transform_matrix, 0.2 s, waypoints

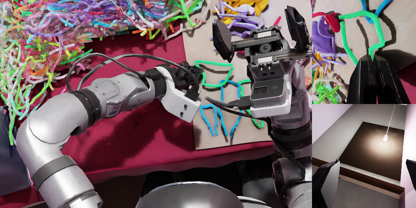R 274 -81 394, 36 30 88, -1 -94 33, 78. L 280 -8 19, 22 -72 -66, -57 45 -69, 3. Camera 130 -20 940, 11 11 -99, -10 -99 -12
right matrix: -0.932 -0.013 0.362 0.274 0.130 -0.945 0.301 -0.081 0.337 0.328 0.882 0.394; gripper: 0.078
left matrix: -0.792 -0.570 0.216 0.280 -0.522 0.452 -0.723 -0.008 0.315 -0.686 -0.656 0.019; gripper: 0.003

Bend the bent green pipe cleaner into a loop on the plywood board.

right matrix: -0.934 -0.008 0.358 0.274 0.125 -0.944 0.307 -0.081 0.335 0.331 0.882 0.394; gripper: 0.080
left matrix: -0.797 -0.566 0.211 0.277 -0.515 0.454 -0.727 -0.002 0.316 -0.688 -0.653 0.036; gripper: 0.024
